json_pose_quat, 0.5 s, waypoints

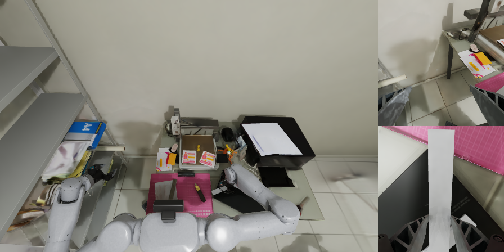R 293 -349 76, 0 0 -100, 94 34 0, 28. L 350 400 269, 74 -29 -61, -37 -93 0, 83. Camera -77 -55 1219, 63 -3 -78, -1 -100 2
{"right": {"position": [0.293, -0.349, 0.076], "rotation": [0.002, -0.575, -0.818, 0.000], "gripper": 0.028}, "left": {"position": [0.350, 0.400, 0.269], "rotation": [0.082, 0.881, -0.169, 0.434], "gripper": 0.083}}

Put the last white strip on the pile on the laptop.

{"right": {"position": [0.313, -0.450, 0.074], "rotation": [0.000, -0.727, -0.687, 0.000], "gripper": 0.023}}
